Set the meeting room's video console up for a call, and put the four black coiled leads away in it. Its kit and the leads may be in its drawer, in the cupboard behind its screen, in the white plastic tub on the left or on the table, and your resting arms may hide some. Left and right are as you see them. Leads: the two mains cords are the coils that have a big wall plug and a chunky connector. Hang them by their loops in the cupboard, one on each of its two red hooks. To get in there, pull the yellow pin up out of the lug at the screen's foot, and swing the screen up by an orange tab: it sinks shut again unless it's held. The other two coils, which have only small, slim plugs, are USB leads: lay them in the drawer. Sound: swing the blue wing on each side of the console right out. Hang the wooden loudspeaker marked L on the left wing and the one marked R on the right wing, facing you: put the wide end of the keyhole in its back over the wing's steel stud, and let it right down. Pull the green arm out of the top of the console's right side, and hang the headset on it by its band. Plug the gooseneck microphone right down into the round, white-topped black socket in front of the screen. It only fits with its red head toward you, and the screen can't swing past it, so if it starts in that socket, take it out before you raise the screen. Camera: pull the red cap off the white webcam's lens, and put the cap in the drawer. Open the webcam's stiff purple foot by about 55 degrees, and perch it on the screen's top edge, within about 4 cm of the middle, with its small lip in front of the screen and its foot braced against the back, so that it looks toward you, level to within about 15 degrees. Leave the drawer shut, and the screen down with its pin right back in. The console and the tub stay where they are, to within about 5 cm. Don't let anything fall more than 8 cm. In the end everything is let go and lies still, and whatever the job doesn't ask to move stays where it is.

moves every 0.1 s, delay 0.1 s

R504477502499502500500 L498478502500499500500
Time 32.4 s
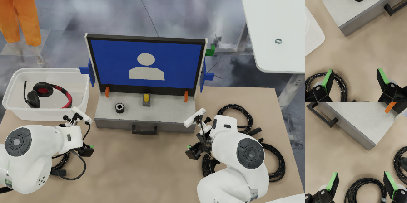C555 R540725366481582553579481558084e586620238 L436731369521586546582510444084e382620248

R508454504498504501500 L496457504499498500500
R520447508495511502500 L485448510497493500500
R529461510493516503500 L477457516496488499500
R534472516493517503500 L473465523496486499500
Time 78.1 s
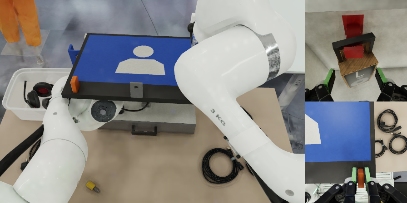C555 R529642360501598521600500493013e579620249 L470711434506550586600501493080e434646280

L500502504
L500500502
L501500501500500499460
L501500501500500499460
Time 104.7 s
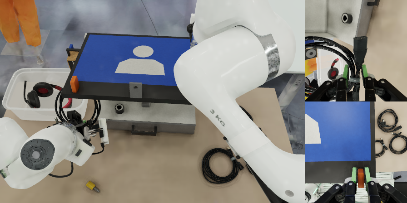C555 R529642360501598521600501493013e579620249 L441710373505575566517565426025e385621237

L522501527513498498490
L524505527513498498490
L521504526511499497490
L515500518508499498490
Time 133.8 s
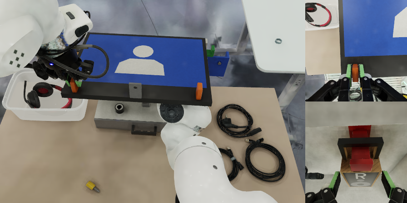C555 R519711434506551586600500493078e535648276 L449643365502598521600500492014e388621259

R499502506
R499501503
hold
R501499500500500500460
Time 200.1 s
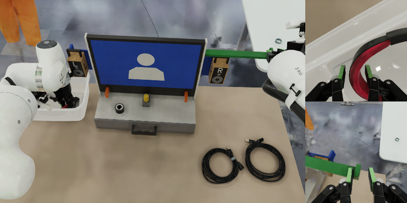C555 R603673423486558580598500517030e589622261 L408754417498599488411504546041e403651310

L500500501500500499460
L500500501500500499460
L500500500500500499463
L500501500500500500471
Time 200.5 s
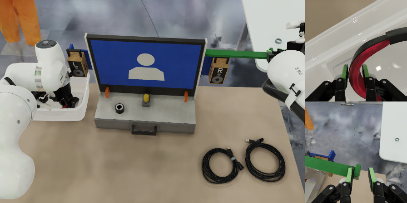C555 R603673423486558580598500517030e589622261 L408754417499599488411505546025e403651310

L500501500500500500480
L499501500500500500482
L499501500500500500483
L499501500500500500483
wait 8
L499492500
L498482500
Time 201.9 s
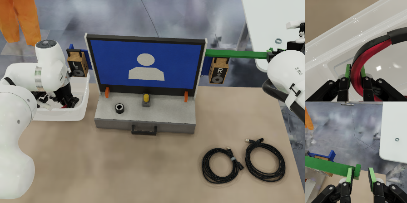C555 R603673423486558580598500517030e589622261 L408754417499599488411505546018e403650310

L498475500
L499475500500500500484
L501479500500500500486
L500478500500500500487e505496495
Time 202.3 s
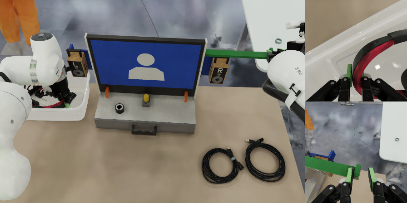C555 R603673423486558580598500517030e589622261 L407745417499599488411505546013e402648308

L499484499500500500488e506497496
L501492499500500500489
hold
hold
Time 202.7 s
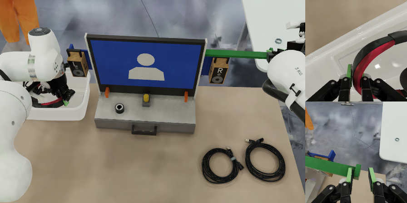C555 R603673423486558580598500517030e589622261 L407740417499599488411505546012e403648307

L500497501
L500497501
hold
hold
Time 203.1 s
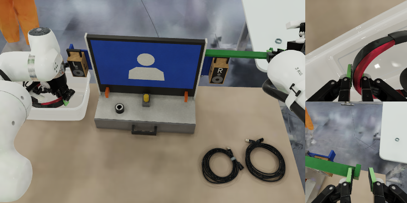C555 R603673423486558580598500517030e589622261 L407740418499599488411505546012e403648307

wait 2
R502494492 L498485500
R503488484 L496470500
R504486480 L495466499
R503489479 L495469499
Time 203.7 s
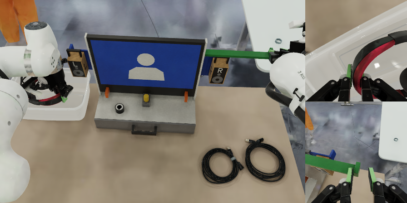C555 R604669420486558581598500517030e591621257 L406732418500599489411505546012e402646306

R502493480 L495472501
R501493480 L495471501
R499494477499500500500 L494468500
R497498474497501500500 L495469500e502501500
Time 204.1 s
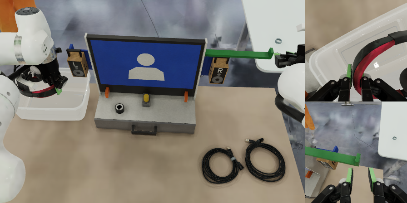C555 R605666413486558580598500517030e595620249 L405721418500599489411505546012e401645305

R496499475496501500500 L496470501e503502502
R491507476492502500500 L502471495500503500490
R485515476488502500500 L506473489501505500490
R483517479488503499500 L506474486501505500490
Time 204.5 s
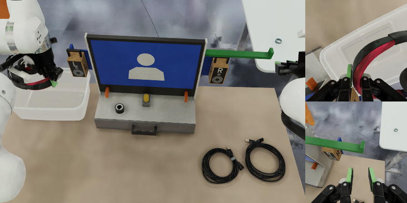C555 R602667402487565575599502515030e596620239 L405707416500599489412505548012e401644304

R486514479490503499504 L512483480501506499490
R486515478489503499500 L518496476501509499490
R484515477488503499500 L522501473502510499490
R491508486493502500500 L513499483502506500490
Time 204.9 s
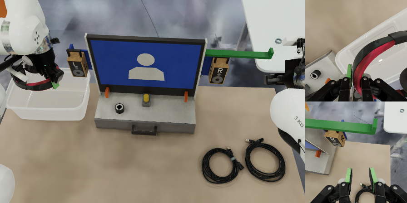C555 R594674394490577564599504511034e593620236 L411700407500599490418506557012e400637295

R492508486493502500500 L511499483501505499490
R489513482490502500500 L516502480501508499490
R483515477488502499500 L525502472502510499490
R489507486493502499500 L515500482502506500490
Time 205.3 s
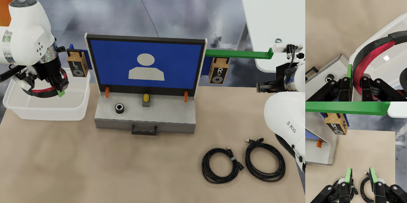C555 R589680387492584553600505507034e592620235 L418700398501600491425507566012e398631286

R491509486493502499500 L512502483502505499490
R488513481491503500500 L517502480502508499490
R483515477488503500500 L525501472502510499490
R490508485493502499500 L515499482502506500490
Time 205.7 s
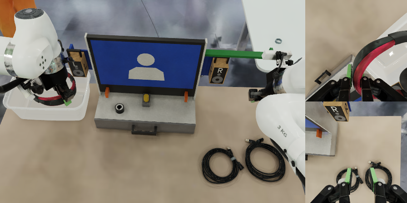C555 R584685380493591542600506503034e590620234 L425700389502600493432507573012e394626277

R490509485493503499505 L512501485502506500490
R486515480492505500505 L518502480502508499490
R480518475490505500500 L525500472502509499490
R488510484494503500500 L514500482502506499490
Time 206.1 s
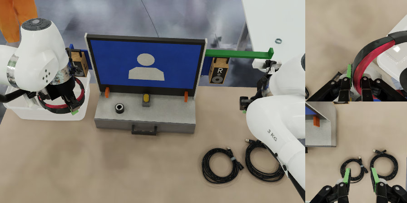C555 R578691373495595531600506496039e589620234 L433700380503600494441506581012e390623271

R489510483495504500500 L513500484502506500490
R486514479494507500500 L518501480503508499490
R480518474493507499500 L526500472503509499490
R487510484496505499500 L514500482502506500490
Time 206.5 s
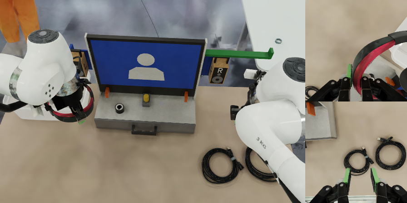C555 R572695366497597523599506489039e589620233 L439700372503600496449506586012e386622266

R489510484496505500500 L512501484502506500490
R486514479495507501500 L519500481502508499490
R480518474494508500500 L526500471503509499490
R487511483497506500500 L514500483502506500490
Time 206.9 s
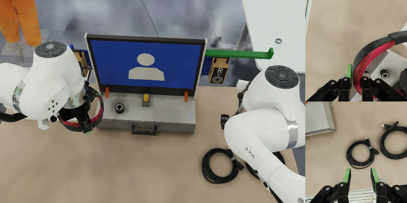C555 R565702358499599515597505478039e588620232 L448700361505600497460504592012e382621260

R488510484497506500500 L513501485502506500490
R485514479495507501500 L518501480502508499490
R480519473494508500500 L526500472503510499490
R487511483497505500500 L515500482503506499490
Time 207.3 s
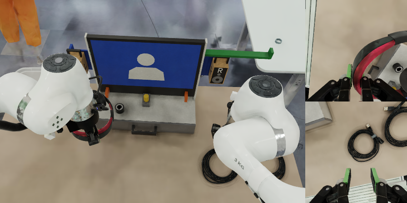C555 R559708350500600509594503467039e587621230 L455700352505600499471503596012e380621257

R488510484497505500500 L512506486502506500490
R484513480495508501500 L517511481502509500490
R480519474494509501500 L525513474503511499490
R487512484496505501500e494501497 L515507484503507499490
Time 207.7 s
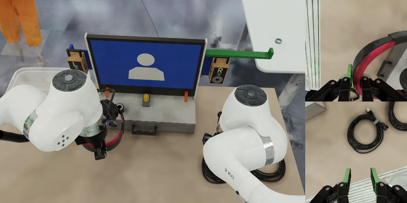C555 R552714342500600502590501457039e586621229 L462703343506600500482501598012e377621254

R496503494e494501497 L508513489503506499490
R500498500 L511520487503509500490
L518528481503510499490
L512517489502506499490
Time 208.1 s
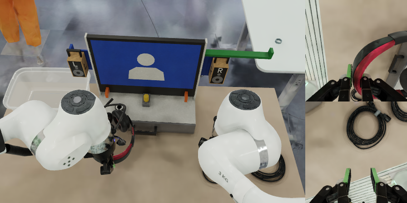C555 R550716340500600500589500455039e585621229 L468710336507600502494498600012e376621253

L508517494502506499490
L510523491503509500490
L515533485503510500490
L511522491502506500490
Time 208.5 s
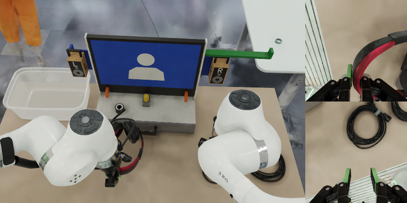C555 R550716340500600500589500455039e585621229 L472720330508600504505496600012e377621253

L509518494502506499490
L510521491503508499490
L514532485503509499490
L511522491502506500490
